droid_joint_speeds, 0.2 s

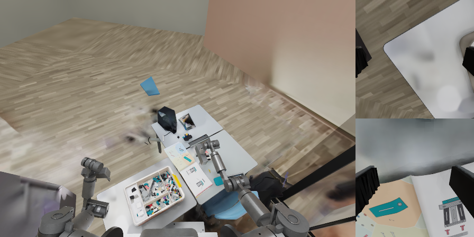R joints 150 -84 -92 -29 -2 83 86, 650 -230 70, 12 5 -99, -95 -29 -13, 68. L joints 55 72 -86 -106 -14 142 -22, 419 539 212, 1 0 -100, 2 -100 0, 96. Camera -51 -19 1431, 66 -1 -75, -1 -100 1

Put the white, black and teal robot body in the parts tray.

[0.11, 0.54, 0.18, 0.29, 0.08, -0.16, -0.26, 0.30, 0.00, 0.00, 0.00, 0.00, 0.00, 0.00, 0.00, 0.00]
